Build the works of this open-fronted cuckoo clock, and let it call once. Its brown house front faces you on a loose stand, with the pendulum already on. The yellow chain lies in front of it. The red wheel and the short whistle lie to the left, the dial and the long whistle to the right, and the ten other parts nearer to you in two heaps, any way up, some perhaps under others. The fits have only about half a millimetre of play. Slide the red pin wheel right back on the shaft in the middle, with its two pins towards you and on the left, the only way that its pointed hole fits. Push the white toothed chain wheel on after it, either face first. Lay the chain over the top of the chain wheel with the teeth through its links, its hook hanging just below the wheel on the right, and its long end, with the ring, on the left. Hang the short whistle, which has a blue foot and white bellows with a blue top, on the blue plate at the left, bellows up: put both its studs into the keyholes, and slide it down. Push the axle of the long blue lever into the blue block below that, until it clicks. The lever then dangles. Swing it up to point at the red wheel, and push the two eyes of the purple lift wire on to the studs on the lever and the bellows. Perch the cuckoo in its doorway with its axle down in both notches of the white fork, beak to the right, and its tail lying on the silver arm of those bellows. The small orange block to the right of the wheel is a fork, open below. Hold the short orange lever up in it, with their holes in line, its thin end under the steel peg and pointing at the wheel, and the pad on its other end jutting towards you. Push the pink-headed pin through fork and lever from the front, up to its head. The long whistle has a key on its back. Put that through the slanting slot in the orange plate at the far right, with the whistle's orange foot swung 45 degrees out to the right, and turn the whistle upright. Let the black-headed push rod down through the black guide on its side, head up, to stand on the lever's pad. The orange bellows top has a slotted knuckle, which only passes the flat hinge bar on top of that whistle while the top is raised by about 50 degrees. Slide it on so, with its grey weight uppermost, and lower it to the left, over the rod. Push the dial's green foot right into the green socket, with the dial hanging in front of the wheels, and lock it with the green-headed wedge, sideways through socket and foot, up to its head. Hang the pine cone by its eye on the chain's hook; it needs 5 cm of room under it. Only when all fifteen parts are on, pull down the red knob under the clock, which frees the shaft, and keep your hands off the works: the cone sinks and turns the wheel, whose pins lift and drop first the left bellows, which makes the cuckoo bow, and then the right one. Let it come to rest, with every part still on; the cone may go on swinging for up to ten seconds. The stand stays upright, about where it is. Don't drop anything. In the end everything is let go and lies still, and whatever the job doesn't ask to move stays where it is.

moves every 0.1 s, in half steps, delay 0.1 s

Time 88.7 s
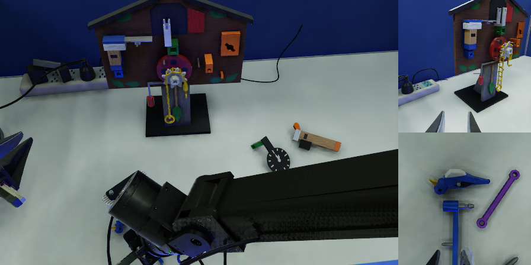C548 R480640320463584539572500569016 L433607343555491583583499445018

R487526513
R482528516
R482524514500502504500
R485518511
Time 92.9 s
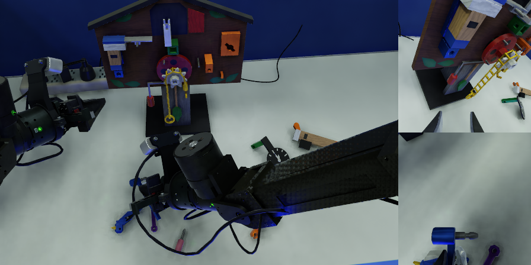C548 R479635344422546543562546564005 L463607366560533573576447461022

R552406521526490563496 L591504455439498510500
R556406506529488553496 L581500430440500516500
R557410496529488547496 L571492413443502522500
R543428488525490533496 L550492403451500525500
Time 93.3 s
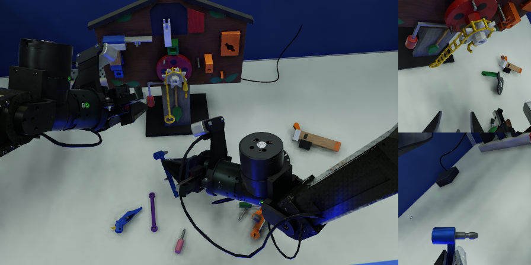C548 R492623348411512543543553574005 L481605357557561555580444479022

R530444485520492524496 L536488401457500528500
R515466489511496513496 L516490421470500523500
R505480494505496507496 L504492442478500516500
R500488496 L495500467487498511500
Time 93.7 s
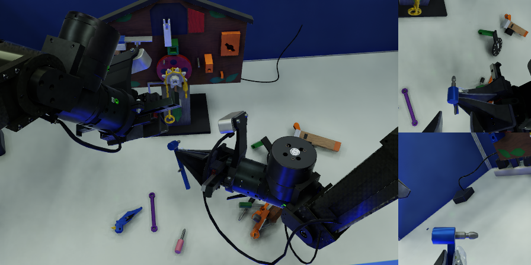C548 R495618346409501541536550579005 L487602343549578540587452486022

R500488498 L495498487495498506500
R498490498 L497500494
R498490498 L498498496
R498492498 L498498496
